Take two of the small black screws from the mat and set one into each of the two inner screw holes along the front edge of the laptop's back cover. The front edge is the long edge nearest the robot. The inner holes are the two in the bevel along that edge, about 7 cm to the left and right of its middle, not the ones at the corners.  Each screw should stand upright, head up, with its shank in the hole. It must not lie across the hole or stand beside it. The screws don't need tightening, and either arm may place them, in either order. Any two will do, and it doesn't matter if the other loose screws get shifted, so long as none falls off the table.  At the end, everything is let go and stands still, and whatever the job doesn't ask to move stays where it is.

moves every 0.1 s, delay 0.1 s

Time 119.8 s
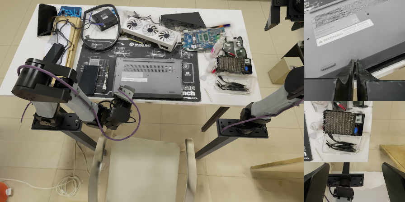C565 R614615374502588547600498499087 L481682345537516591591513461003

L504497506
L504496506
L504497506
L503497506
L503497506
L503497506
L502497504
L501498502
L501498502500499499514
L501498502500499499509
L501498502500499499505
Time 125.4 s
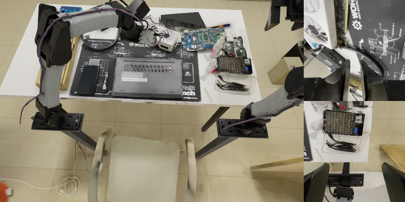C565 R614615374502588547600498499087 L471668415509593536466537413017

L460558483458524508500
L472562482466516506500
L481556478474510504500
L488545481480506502500
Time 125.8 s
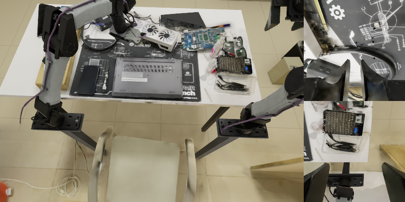C565 R614615374502588547600498499087 L461678418506599513453514413017

L491531482484504501500
L491525483486502501500
L491524482487502501500
L493524482487502501500
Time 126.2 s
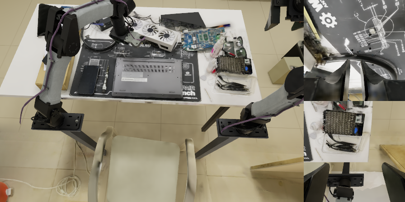C565 R614615374502588547600498499087 L461682418506599509451511414017

L493524481487502501500
L493524481487502501500
L492523482488501502500
L493518484489501502500
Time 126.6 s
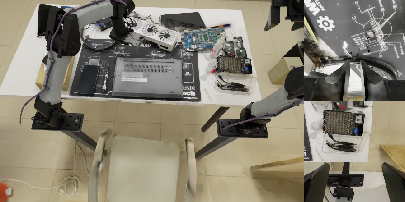C565 R614615374502588547600498499087 L460685417507600504450507414017

L494511487492501502500
L497504491496500501500
L498500496
L499499499
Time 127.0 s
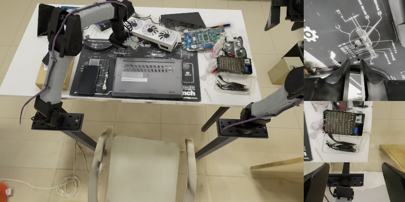C565 R614615374502588547600498499087 L459688413505600497449500414017

L500497501
L501496502
L501496502
L501496502
L501496502
L501496502
L501496502
L501496502
L501496502
L501496502
L501496502
L501497502
L501496502
L500498502501500500500
L500500501
L500502501500500501500
L500504500
L500504501
L500504501
L500504501
L500504501
L500504501
L500504501
L500504500
L500504501
L500503501
L500503501
L500503501
L500503501
L500503500
L500503500
L500503500
L500503499
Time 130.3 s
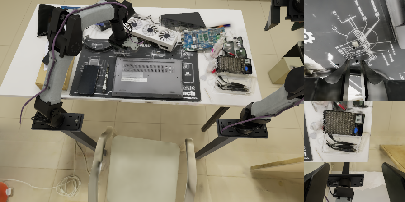C565 R614615374502588547600498499087 L458689413505600497449500414017

L500503499
L500503499
L499503499
L500503499
L500503499
L500502499
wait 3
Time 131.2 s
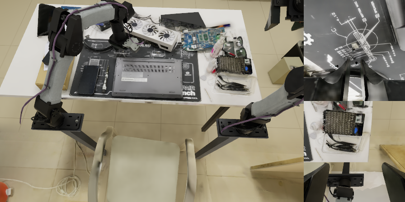C565 R614615374502588547600498499087 L458690413505600496449499414017

L500496501
L501491502501500499500
L504491500501501499500
L507492498
L509492497501503499500
L509492497
L505493499
L501493501501500499500
L498493502
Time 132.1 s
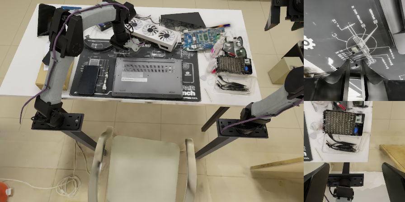C565 R614615374502588547600498499087 L460690412505600496448499415017

L497493502
L498494502
L497494502
L497494502
L497495502
L497495502
L497494502
L497494502
L497494502
L497494502
L497494502
L498494502
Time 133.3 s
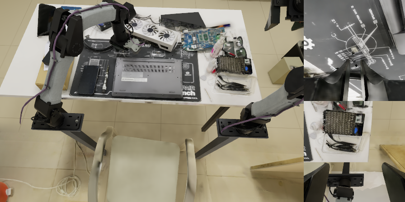C565 R614615374502588547600498499087 L459690412505600496448499414017

L499494502
L501494501
L502494500
L503494500
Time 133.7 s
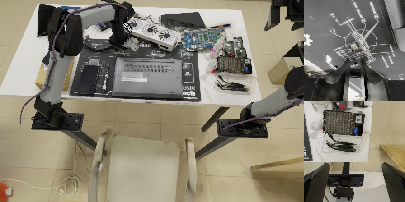C565 R614615374502588547600498499087 L458690413505600496449499414017

L502495500
L503495500
L502496500
L502497500
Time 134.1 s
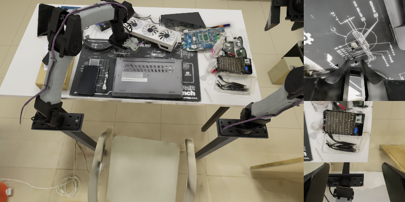C565 R614615374502588547600498499087 L458689413505600497449500414017

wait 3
L504500498
L506500497499501500500
L508500496
L505499497
L501499499
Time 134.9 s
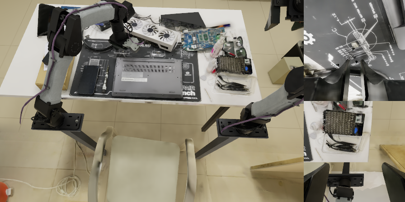C565 R614615374502588547600498499087 L459689412505600497448500415017

L498499501500499501500
L497499502
L498499501
L498499501499498500500
L498499501
L498499501
L498499502
L497499502
L497499501
L496502499
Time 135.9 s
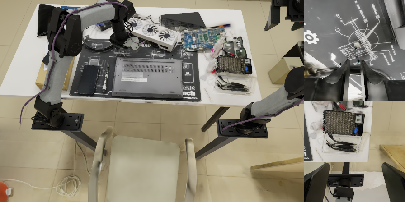C565 R614615374502588547600498499087 L460688413506600498448501415017

L497503498
L499504498
L500504498
L500505498
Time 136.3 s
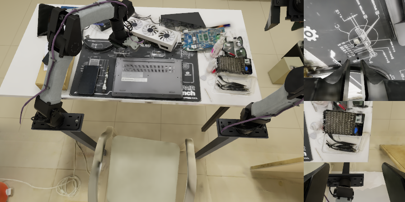C565 R614615374502588547600498499087 L459687413505600498448501414017

L500505498
L500505499
L500505499
L500504499
L500504499
L500504499
L500504499
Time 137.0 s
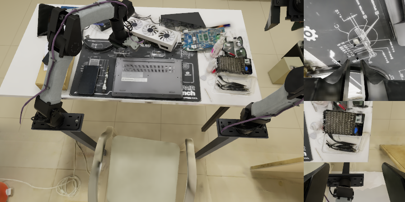C565 R614615374502588547600498499087 L459687413505600497449500414017

L500503499
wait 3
L500502500
L500504499
L500505499
L500507499499501501500
L499508498
L499510498
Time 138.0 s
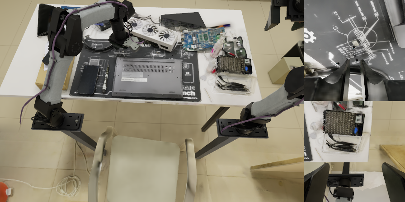C565 R614615374502588547600498499087 L459689413505600496449499414017

L500507499
L500505499
L500505499
L500505499
L500505499
L500505499
L500505499
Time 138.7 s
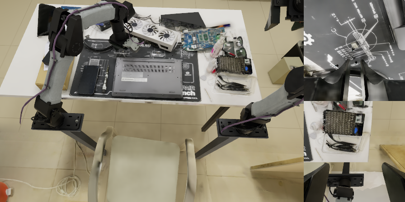C565 R614615374502588547600498499087 L459689412504600496449498414017

L500504500
L501503501
L501502502
L501502502
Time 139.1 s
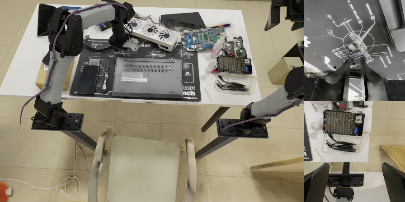C565 R614615374502588547600498499087 L458690412504600495449497414017

L501502502500500500494
L501502502500500500494
L501502501500500500491
L500501501500500500493
L501501501500500500494
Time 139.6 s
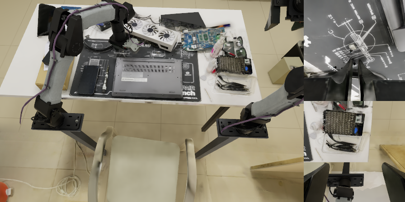C565 R614615374502588547600498499087 L458690412504600495449498414006

L501501501
L501501501
L501501502
L501501501500500500504
L501501501
L501501501
L501501501
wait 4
L502490504503500498500
L503478506505500497500
L520466508516496496500
L536453510526491495500
L558450504536484491500
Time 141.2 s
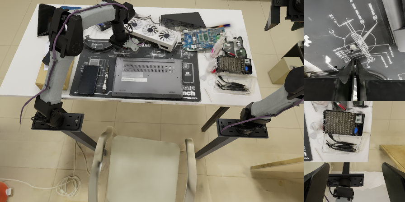C565 R614615374502588547600498499087 L459690412503600498450500413003

L573447499543478487500
L576450492545471480500
L574453491545467474500
L567455486542464466500
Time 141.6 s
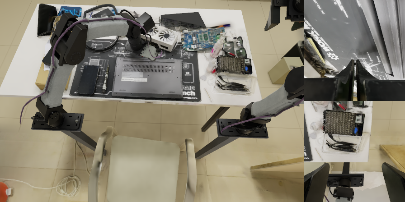C565 R614615374502588547600498499087 L481687405506595530461530413003

L564453482541464460500
L559450474537465453500
L559449466533467447500
L555455452526471444500
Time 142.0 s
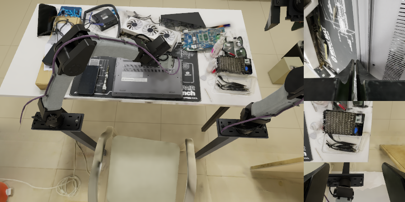C565 R614615374502588547600498499087 L498685395515576564495565424003

L552461444521474441500
L542467436516477440500
L535468433513479437500
L524470431508481435500
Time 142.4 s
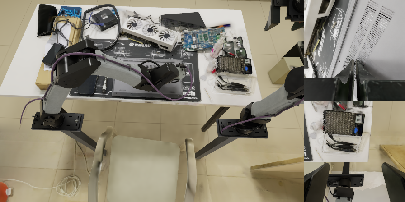C565 R614615374502588547600498499087 L512683374529551581538572442003

L518471428505484435500
L512470435501486437500
L508468442498487439500
L506475460497489450500
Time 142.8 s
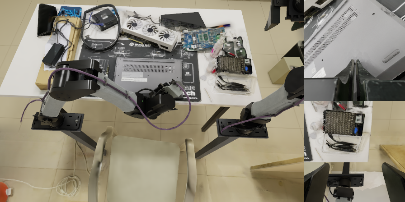C565 R614615374502588547600498499087 L516681348541526588577542452003

L504481476497489460500
L502486495498490471500
L498493509499490480500
L496493510500492487500
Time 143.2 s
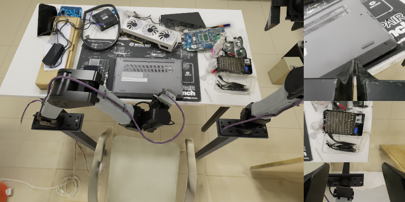C565 R614615374502588547600498499087 L518681341542518589587520455003

L496489509500493489500
L497486507500494490500
L497485506500495491500
L498486506500496492500
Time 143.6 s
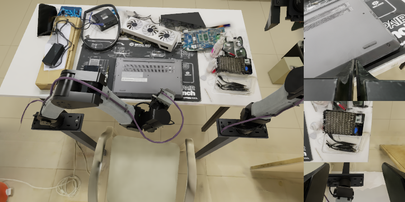C565 R614615374502588547600498499087 L518682342540517590589517457003

L498486506500496492500
L498487505500496493500
L498488503500497495500
L499489501500499496500
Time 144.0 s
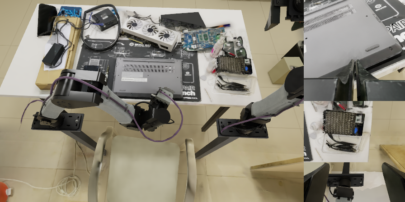C565 R614615374502588547600498499087 L517682343538516591591513460003

L500490500
L501490500
L503490500
L503493500
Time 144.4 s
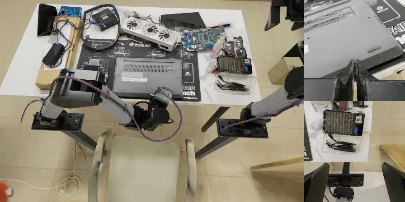C565 R614615374502588547600498499087 L517681344538515591591512460003

L502496500
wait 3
L501502499
L501504499500500502500
L500506500
L500508500
L499510500500500503500
L499512500501500504500
L499512500501500504500
L499512500500500504500
L499512500500500504500
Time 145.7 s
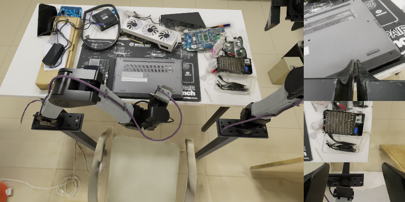C565 R614615374502588547600498499087 L517679344538515591591510461003

L499512500500500504500
L499512500501500504500
L499512500501500504500
L499512500500500504500
L499511500500500504500
L499509500500500503500
L500505499
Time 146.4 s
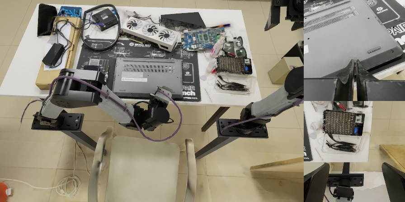C565 R614615374502588547600498499087 L517681344538515591591512461003

L500502500
L500501500
hold
hold
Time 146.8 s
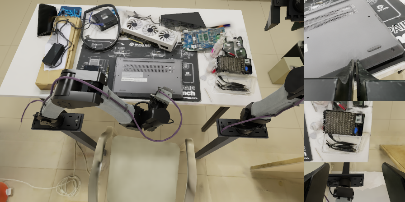C565 R614615374502588547600498499087 L517682344537515591591513461003

hold
L500501500
hold
L500502500
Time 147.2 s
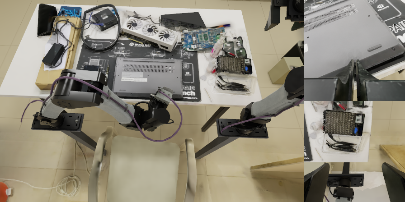C565 R614615374502588547600498499087 L517682344537516591591513461003

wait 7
L500502501
L500502501
L501502502
L500502502
L500502502
L500502501
L500502501
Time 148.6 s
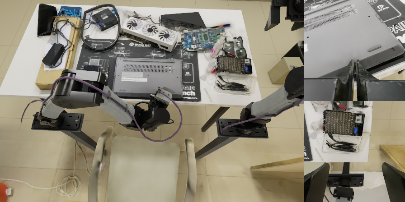C565 R614615374502588547600498499087 L517682344537515592591513461003

L500502501
L500502501
L500502501
L500502501
L501502501
L501502501
L501502501
L502502500
L502502500
L502502500
L502502500
L502502500
L502502500
L502502500
L502502500
L502502500
L501501500
hold
L501501500500501501514
L501501500500501501509
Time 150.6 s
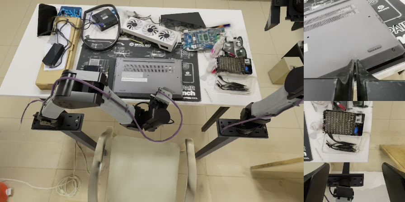C565 R614615374502588547600498499087 L517682344537515592591513461005

L501501500500501501506
hold
hold
hold
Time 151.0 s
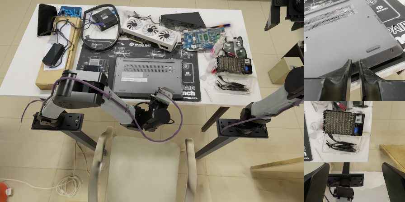C565 R614615374502588547600498499087 L517682344537515592591512461012

hold
L500498501
L500495501500501500500
L500480497499501499505
L499464494499500499505
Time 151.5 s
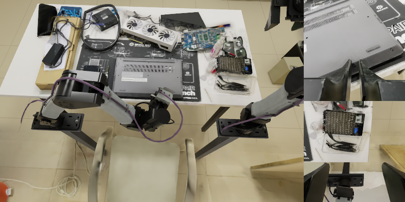C565 R614615374502588547600498499087 L517682344537515592591513461012

L496454491499500500500
L495443489
L499448489500500495500
L501460491500500494500
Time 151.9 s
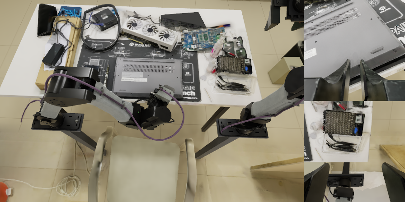C565 R614615374502588547600498499087 L515676344537517591590518460016

L501472491500500495500
L501477492500499495500
L502475492500499494500
L503474492500499492500
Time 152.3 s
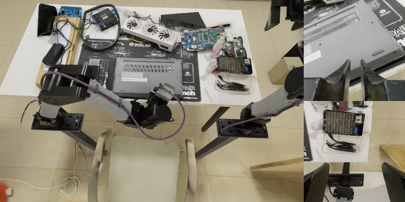C565 R614615374502588547600498499087 L515674343536518591590520460016

L503474493500499492500
L502479497500499493500
L501488500500499496500
L499498501
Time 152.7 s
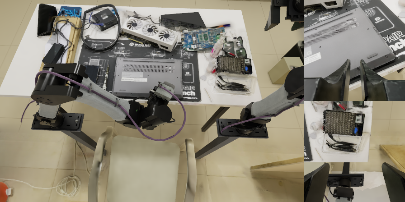C565 R614615374502588547600498499087 L516667341538516591591513460016

L499502501
L499503501
L499503501
L499503501
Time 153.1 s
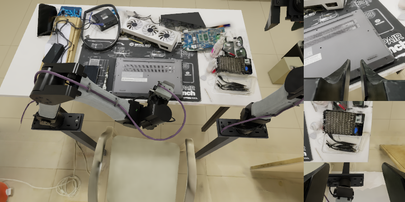C565 R614615374502588547600498499087 L516667341537516591591513461016

L499503500
L500503500
L500503500
L499503500
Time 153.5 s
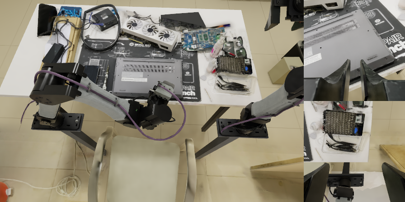C565 R614615374502588547600498499087 L516667341537516591591513461016

L500503500
L500502500
L500503500
L500502500
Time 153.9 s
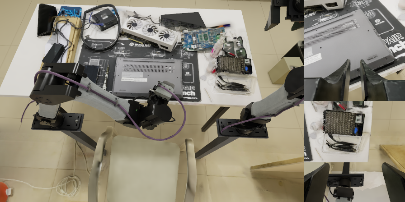C565 R614615374502588547600498499087 L516667341537516591591513461016

L500502500
L500502500
L500502499
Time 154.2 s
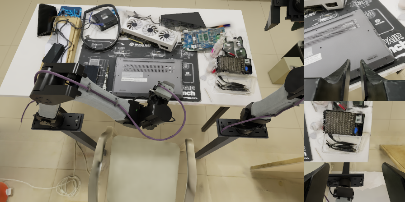C565 R614615374502588547600498499087 L516667341537516591591513461016

L500502499
L500502500
L500502500
L500502500
L500502500
L500502500
L500502500
L500502499
L500502500
L500502500
done
